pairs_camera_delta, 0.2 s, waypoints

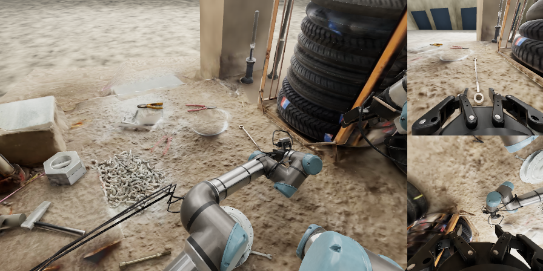R 495 -36 717, -5 36 93, -100 5 -7, 88. L 331 86 1120, -25 -7 97, 95 -20 23, 57. Camera 855, 0 -76 -65

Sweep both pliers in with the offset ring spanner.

L: position x=-8 y=+18 z=+47 rotation rx=+0.0 ry=+0.1 rz=+0.0 grip=-1
